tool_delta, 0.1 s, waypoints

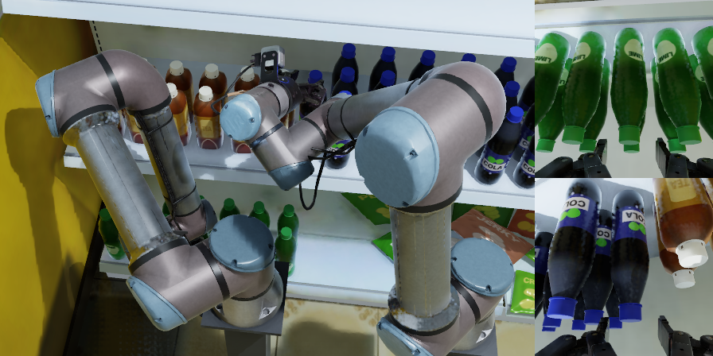R 86 1054 994, 44 47 76, -86 0 50, 54. L -208 1540 893, 16 55 82, -98 1 19, 54. Camera 1792, 0 82 57, 100 0 0

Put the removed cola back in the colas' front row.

R508498537500500500499 L500500500500500500501
